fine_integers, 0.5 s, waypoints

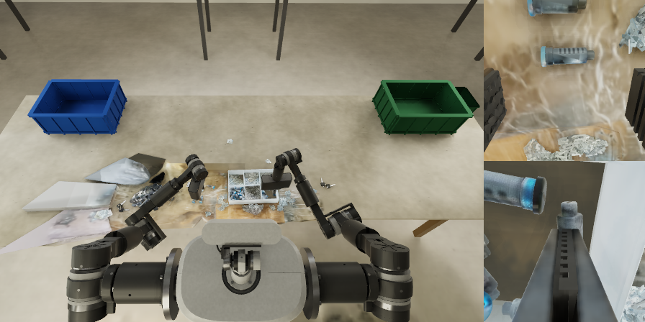R 528 -174 29, 1 0 -100, 12 -99 0, 0. L 494 200 76, -1 0 -100, 98 -17 -1, 56. Camera -146 1 1275, 57 -1 -82, 0 -100 1
52773,-17448,2850,-31343,-1896,-225,0,49425,20048,7584,-23998,-20160,41,5649

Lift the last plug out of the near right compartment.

51866,-16708,2843,-31416,-1054,-121,0,49426,20062,7569,-23993,-20160,39,5528
